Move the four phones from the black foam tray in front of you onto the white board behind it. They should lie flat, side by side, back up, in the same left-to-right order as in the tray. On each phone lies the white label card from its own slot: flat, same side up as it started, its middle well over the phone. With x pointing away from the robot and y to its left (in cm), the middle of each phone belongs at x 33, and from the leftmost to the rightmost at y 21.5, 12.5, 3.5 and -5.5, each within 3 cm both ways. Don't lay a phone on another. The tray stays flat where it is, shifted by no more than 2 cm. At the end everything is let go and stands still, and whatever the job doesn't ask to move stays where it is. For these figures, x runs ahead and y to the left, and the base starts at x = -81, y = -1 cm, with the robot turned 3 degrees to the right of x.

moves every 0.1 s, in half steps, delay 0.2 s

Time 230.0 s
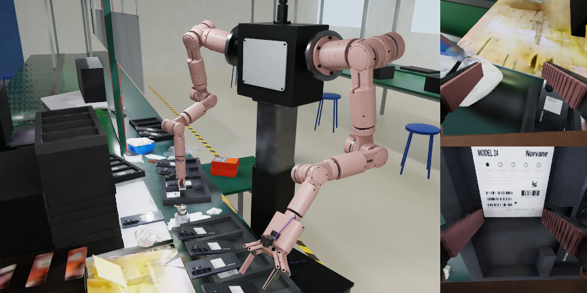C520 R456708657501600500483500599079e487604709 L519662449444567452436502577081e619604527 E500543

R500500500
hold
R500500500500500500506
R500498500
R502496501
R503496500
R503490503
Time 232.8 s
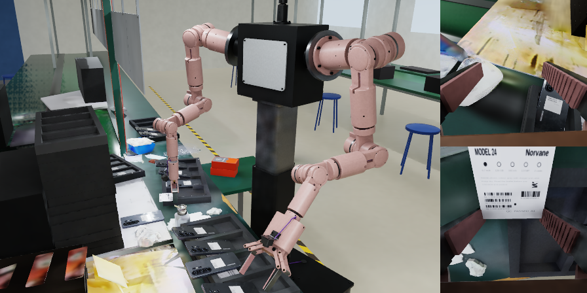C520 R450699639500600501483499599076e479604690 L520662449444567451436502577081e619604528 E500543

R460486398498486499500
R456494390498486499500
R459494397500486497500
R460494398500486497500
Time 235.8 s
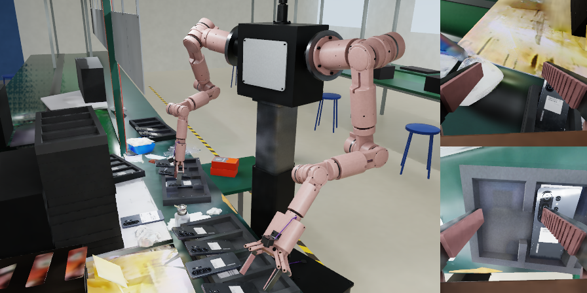C520 R451693670487598487477510597080e492594733 L520662449444567451436503577081e619604528 E500543

R520522572
R513532537
R506538515
R503522503
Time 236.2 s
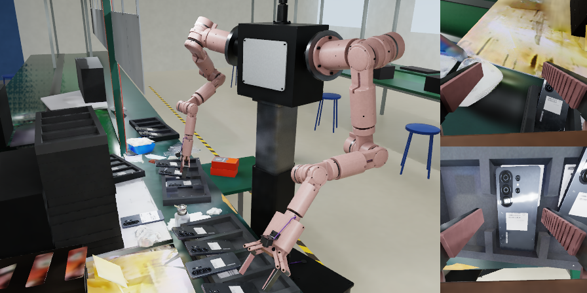C520 R455697686484598486479511597080e497584746 L519662449444567452436503577081e619604527 E500543

R503504500
hold
hold
R501514496499502502500
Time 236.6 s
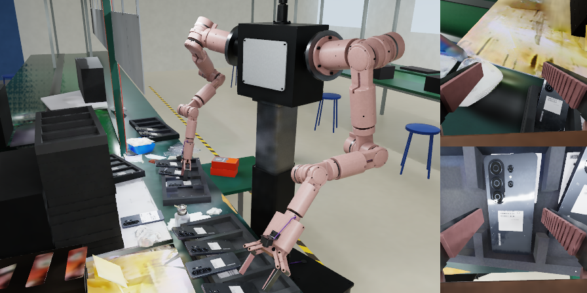C520 R455700686484598486480511597080e497585745 L519662449444567452436503577081e619604527 E500543

R502526494
R503528497
R500524497
R500516497
R501508496
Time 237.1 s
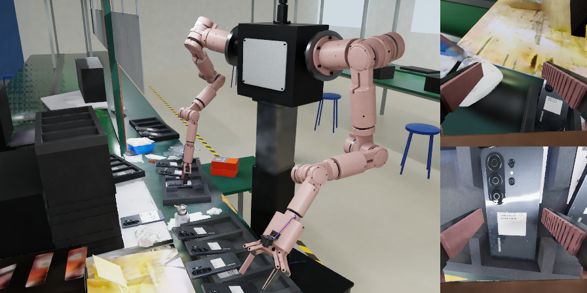C520 R455705685483597485480511597080e497586744 L519662449444567452436503577081e619604527 E500543

R502502491
R503500487
R502500491
hold
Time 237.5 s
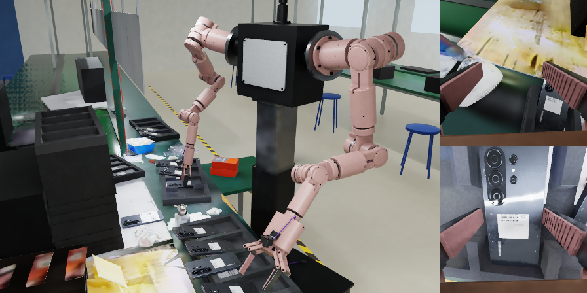C520 R455706684483598486480511597081e497587742 L519662449444567452436503577081e619604527 E500543

hold
hold
R500502497503502500500
R500504497504504501500
R500504494507504501500
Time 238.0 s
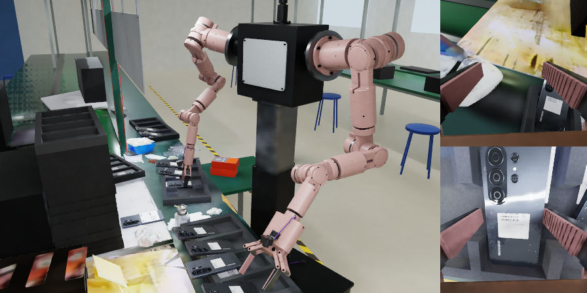C520 R456707684483598487480510598081e498588740 L519662449444567452436503577081e619604527 E500543

R500504494510502501500
R498502496509500502500
R500502497510500503500
R501500498507500501500
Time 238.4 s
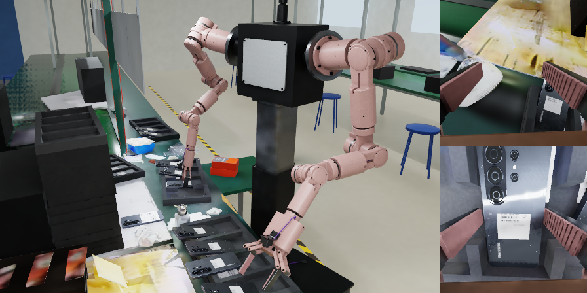C520 R456707684482598493482503598081e501591735 L519662449444567452436502577081e619604527 E500543

hold
hold
hold
hold
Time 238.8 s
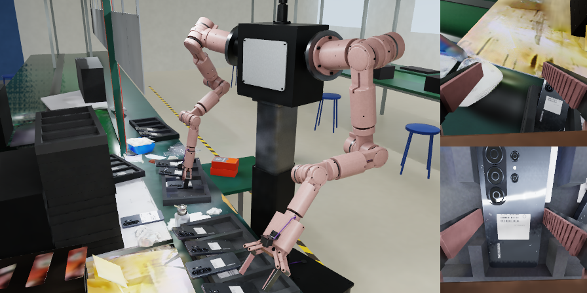C520 R456707683482598496482500598081e503592732 L519662449444567452436502577081e619604527 E500543

R500500500500500500484
R500500500500500500484
R500500500500500500488
R500500500500500500488
R499496502500502500488
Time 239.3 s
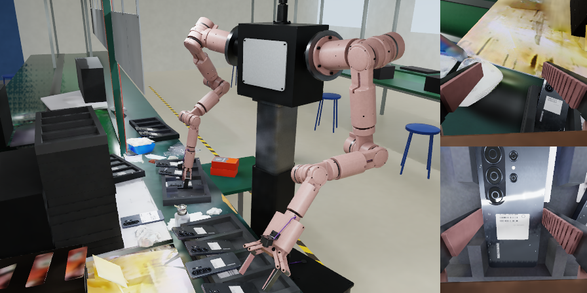C520 R456707683482598496482500598078e503592733 L519662449444567452436502577081e619604527 E500543

R496490505
R496472505
R499454502
R491434489
R484424479
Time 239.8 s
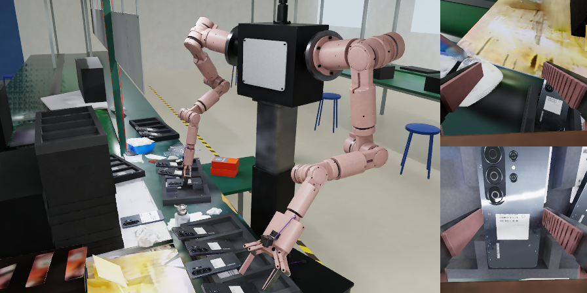C520 R456701683482598496482501598078e502592733 L519662449444567452436503577081e619604527 E500543

R460456442500494500490
R437492410501490498490
R423500393500492500490
R424502392500492500490
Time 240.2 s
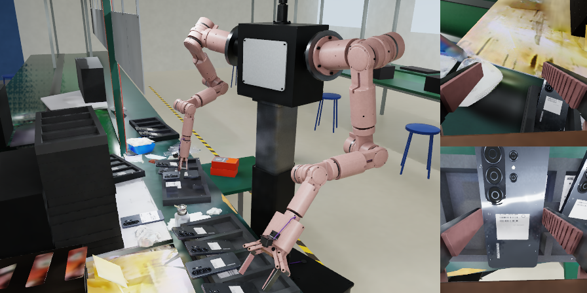C520 R448692672483598496479500598078e497595728 L519662449444567452436502577081e619604527 E500543

R426502393498492499490
R426502393498492499490
R427502397501492498490
R427500394501492498490
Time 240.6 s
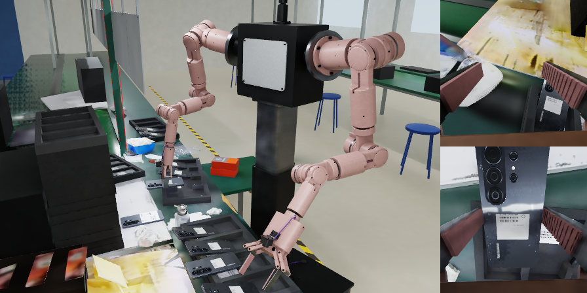C520 R432693650484599496473500596078e480604707 L519662449444567452436502577081e619604527 E500543

R429500395501492498490
R433500402500494500490
R450510426498496499490
R468518452500496497490
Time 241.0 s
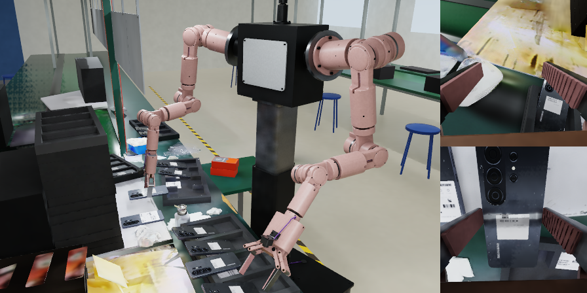C520 R417693629486599496468499595078e466603687 L519662449444567452436502577081e619604528 E500543

R482532475
R493542489
R498542496
R500538500
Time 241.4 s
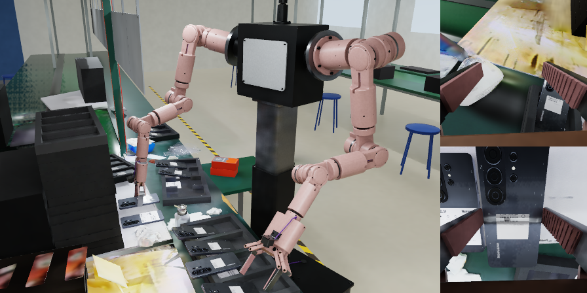C520 R413700622487599496466499594078e459600676 L520662449444567451436502577081e619604528 E500543

R500520500
R502506501
hold
hold
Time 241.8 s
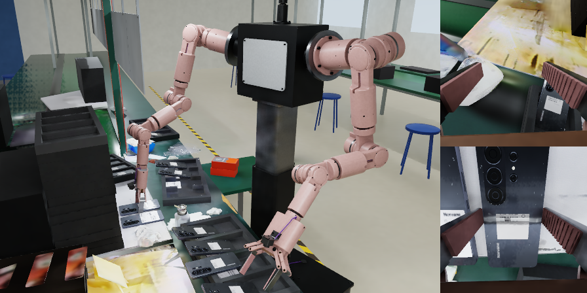C520 R412705622487599496466499594078e458599674 L520662449444567451436502577081e619604528 E500543

R500498500500500500514
hold
R500478500
R500458500
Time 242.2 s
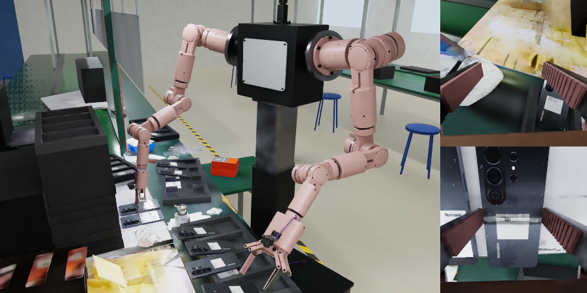C520 R412705621487599496466499594079e459600675 L520662449444567451436502577081e619604528 E500543

R509444518
R523440541501502498500
R540468573503506497500
R555496596501508496500
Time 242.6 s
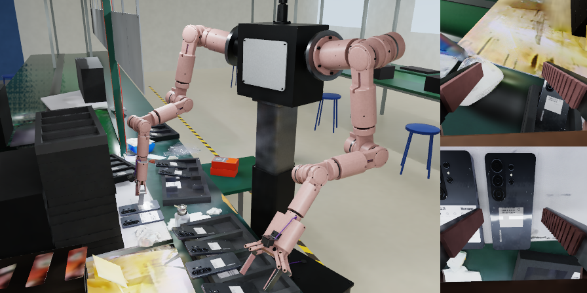C520 R415693625488599496467499594080e462602682 L520662449444567451436502577081e619604528 E500543

R563504611502508494500
R562504610502508494500
R562504610502508494500
R563502611502508494500
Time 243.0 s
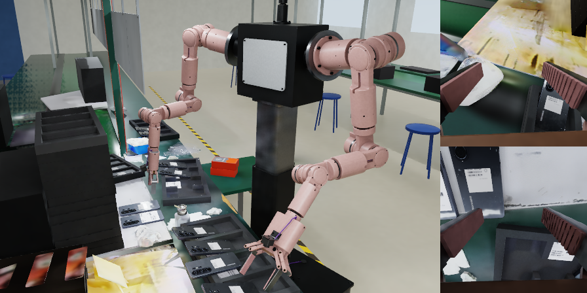C520 R427692646491600498472500596080e472604700 L520662449444567451436502577081e619604528 E500543

R561502607502508494500
R564504607502508494500
R561502607502508494500
R561502604504508493500
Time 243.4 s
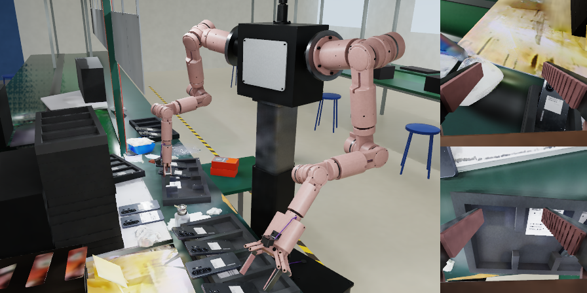C520 R441693669496600499478500598080e483601719 L520662449444567451436503577081e619604528 E500543

R546512578504506495500
R536522557503504497500
R521538525
R509552502
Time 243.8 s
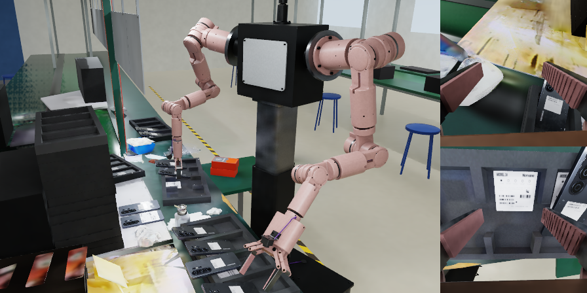C520 R450695686499600501483499598080e491596731 L519662449444567451436503577081e619604528 E500543

R504546493
R504538493
R503520497
R501504498
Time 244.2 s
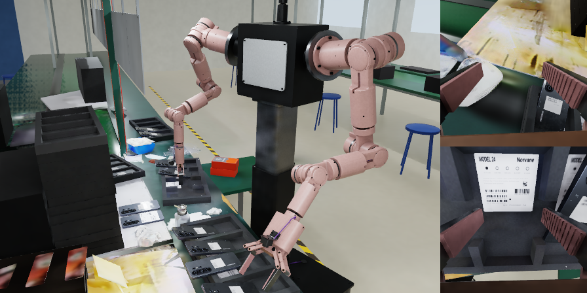C520 R451705686499600501483499599080e492597730 L519662449444567452436503577081e619604527 E500543

hold
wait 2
R498502496498500499500
R496506492
R497508495
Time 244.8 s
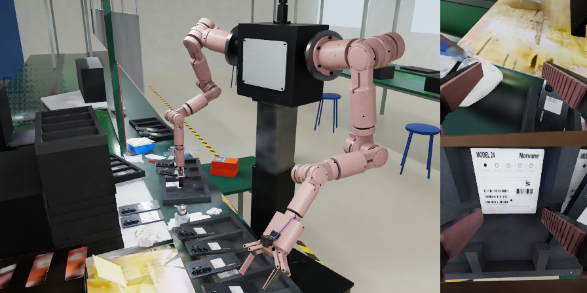C520 R452706686500600501483499599080e491597729 L519662449444567452436503577081e619604527 E500543

R500508497
R501510498
R501510498
R500504500
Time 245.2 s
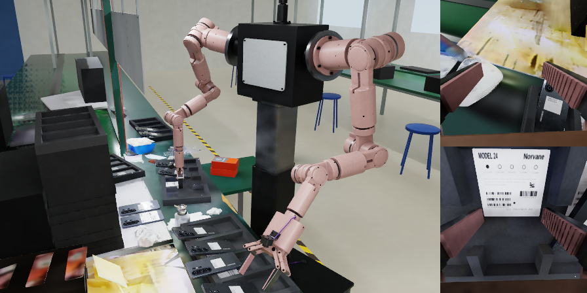C520 R451708685500600501483499599080e491598728 L519662449444567452436503577081e619604527 E500543

hold
hold
hold
hold
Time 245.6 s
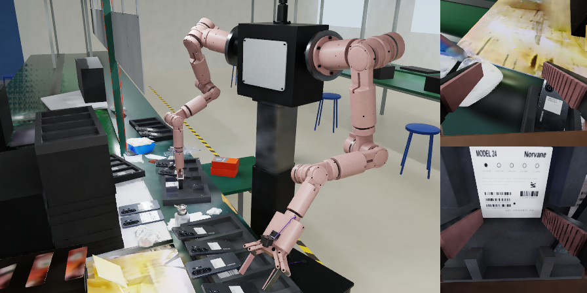C520 R451709685500600501483499599081e490598728 L519662449444567452436503577081e619604527 E500543

R500498500
R500498500498502499493
R500500500498502499493
R500500500500500500495
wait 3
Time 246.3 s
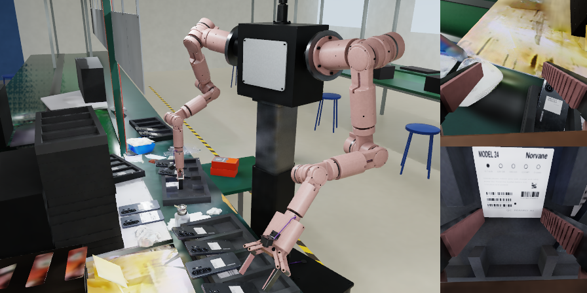C520 R451708684500600500483500599078e490598728 L519662449444567452436503577081e619604527 E500543

R502500501500500500506
hold
R500498500
R500496500
R502496501
R502496501
R504488501
R507482501
R504472501
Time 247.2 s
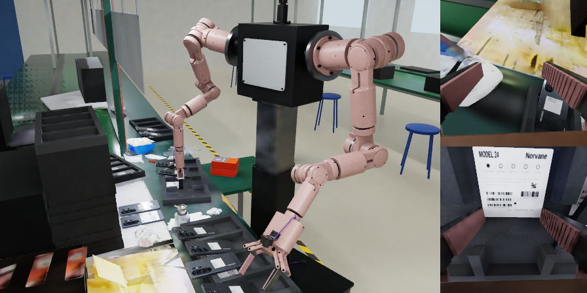C520 R452707685500600500483500599077e491597729 L519662449444567452436503577081e619604527 E500543

R500462500
R491476482
R484492466
R479494448
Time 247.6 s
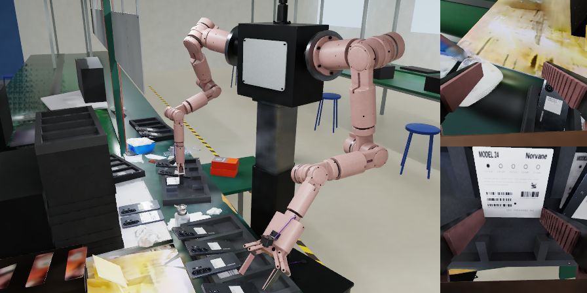C520 R451701684500600500483500599077e491597729 L519662449444567452436503577081e619604527 E500543

R473494438
R475496443
R480498449
R487506468
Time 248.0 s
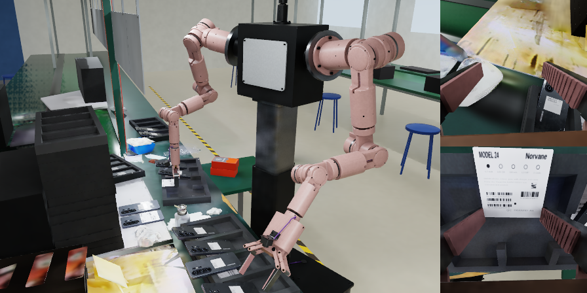C520 R446700673500600500483500599077e487601721 L519662449444567452436503577081e619604527 E500543

R493514484
R500520494
R501520498
R500510500
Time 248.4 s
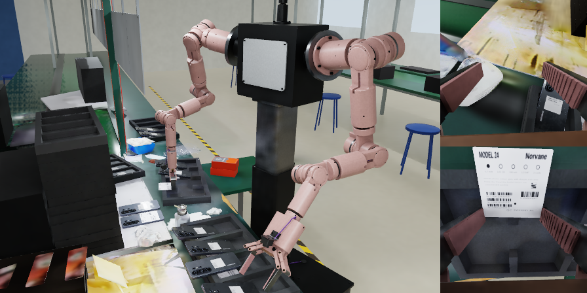C520 R444703668500600500484500599077e484603716 L519662449444567451436503577081e619604528 E500543

hold
hold
hold
R501478498501502498490
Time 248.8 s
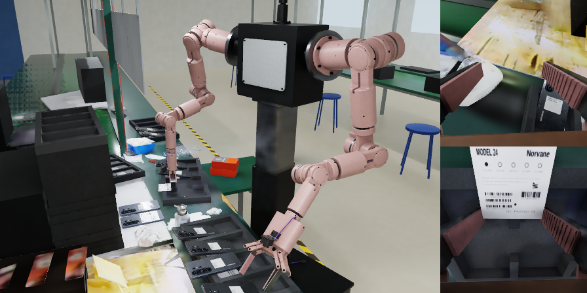C520 R444704668500600500484500599077e483603715 L519662449444567451436503577081e619604527 E500543

R501458498
R484462463500496500504
R468472429500492500500
R461484410498490499500
R459494400498488499500
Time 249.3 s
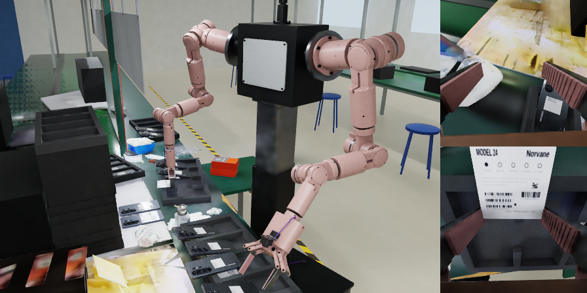C520 R442697661501600501481499598077e479604710 L519662449444567452436503577081e619604527 E500543

R459496397501488498500
R458494394501490498500
R462494402498490499500
R466496414498490499500
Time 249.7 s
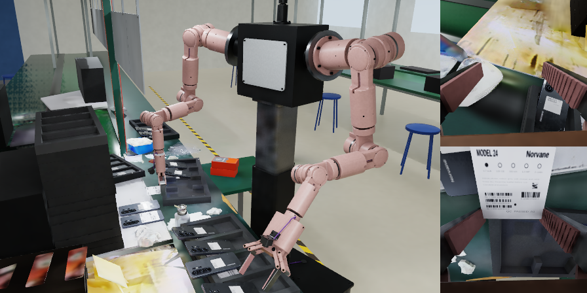C520 R433696640502600502473498596077e468604692 L519662449444567452436502577081e619604527 E500543

R477512441501494498500
R485524462
R496530483
R501532496
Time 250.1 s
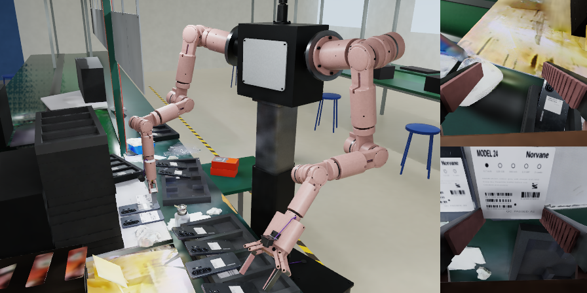C520 R428698627503600503468498595077e461601677 L520662449444567451436502577081e619604528 E500543

R500516500
hold
hold
hold
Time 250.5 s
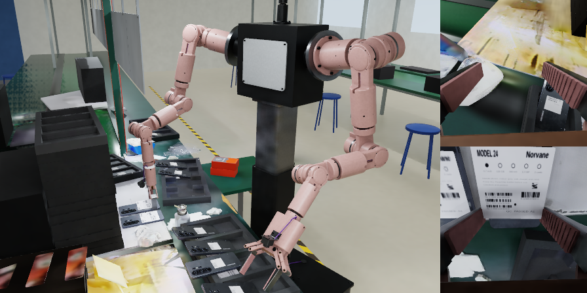C520 R427702626503600503468499595077e460600674 L520662449444567451436502577081e619604528 E500543

hold
R500500500500498500514
R501500498500498500506
R500478500
R500456500
R505454531497504503500
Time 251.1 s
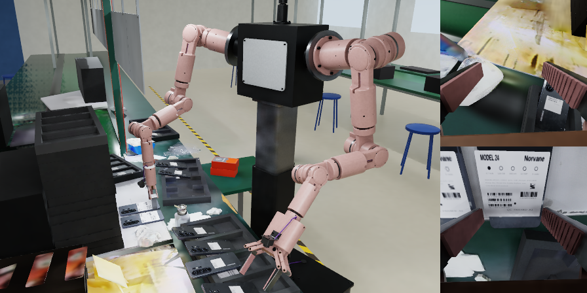C520 R428700625503600503467499594080e461601677 L520662449444567451436502577081e619604528 E500543

R512456563495506506500
R522478598495508509500
R528496615494510510500
R531502624495510509500
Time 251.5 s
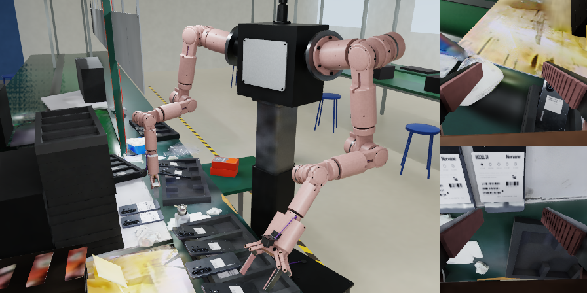C520 R430691637499600499471501596080e467603691 L520662449444567451436502577081e619604528 E500543

R530500622495510509500
R530500622495512509500
R531500621496512507500
R531500624495510509500
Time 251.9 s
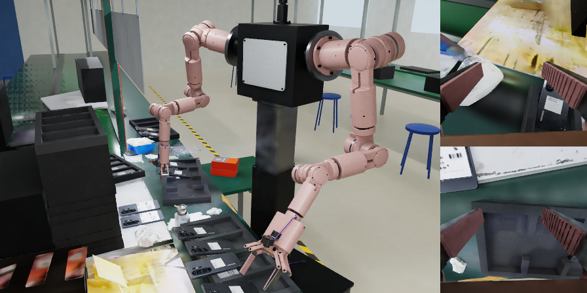C520 R436691662491599494479504598080e481601718 L520662449444567451436503577081e619604528 E500543

R533500625495510509500
R534500626495510509500
R533500625495510509500
R533500619496510507500
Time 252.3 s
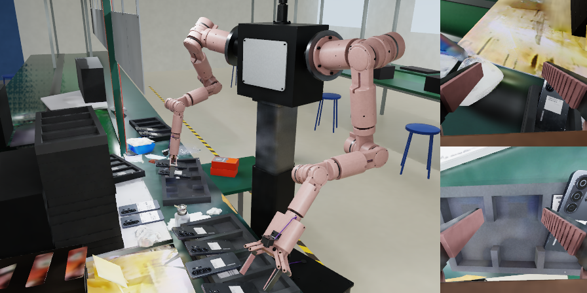C520 R442691687483598489487508599080e495588741 L520662449444567451436503577081e619604528 E500543

R529498608496510507500
R525512584497508503500
R523526559500504500500
R510532529
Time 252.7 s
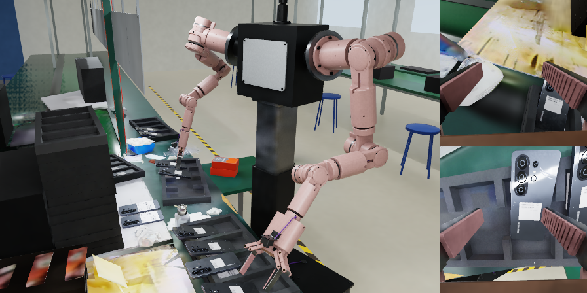C520 R447692710477596488494511599080e503573754 L519662449444567452436503577081e619604528 E500543

R507536511
R502522501
R501504498
hold
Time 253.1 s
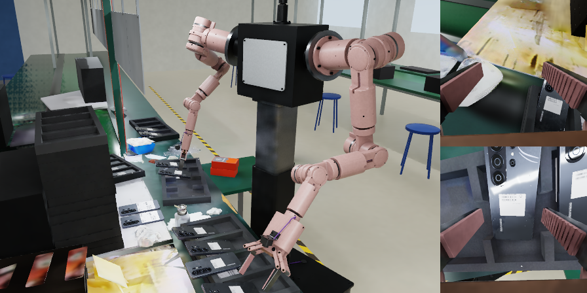C520 R449698713476596488495511599080e503572756 L519662449444567452436503577081e619604527 E500543

hold
R496514499
R492528501497500497500
R493530499
R496526499
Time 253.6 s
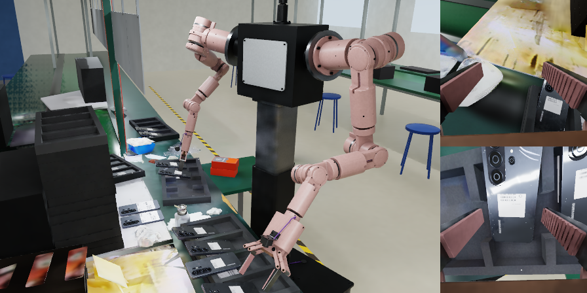C520 R448700713477596487495512599080e501573755 L519662449444567452436503577081e619604527 E500543

R498516496
R500508494
R499502492
R502500488
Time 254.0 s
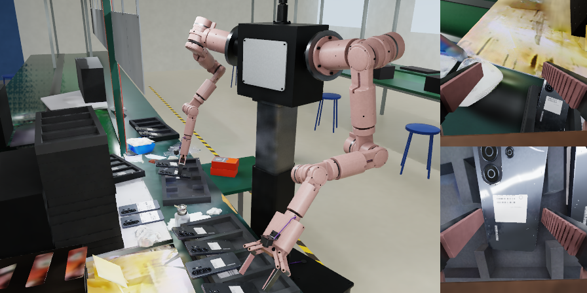C520 R447704713477596487495513599080e498575755 L519662449444567452436503577081e619604527 E500543

R501500493
hold
hold
hold
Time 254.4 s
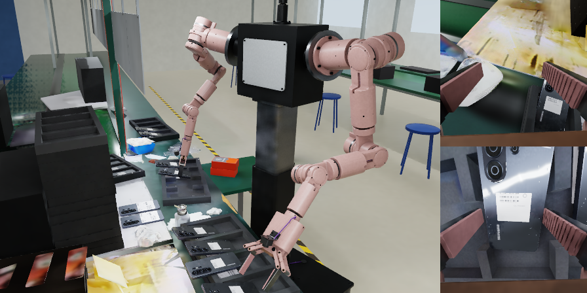C520 R448704712478597487495512599081e499577753 L519662449444567452436503577081e619604527 E500543

R498502499502502501500
R495502496506506502500
R497502495507504501500
R496502492509502502500
R498504496512502502500
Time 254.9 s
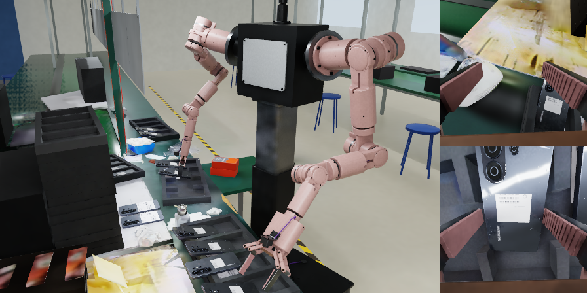C520 R447705712477597491497509600081e502579750 L519662449444567452436503577081e619604527 E500543

R498502499513504500500
R500500497506502500500
R497500497
hold
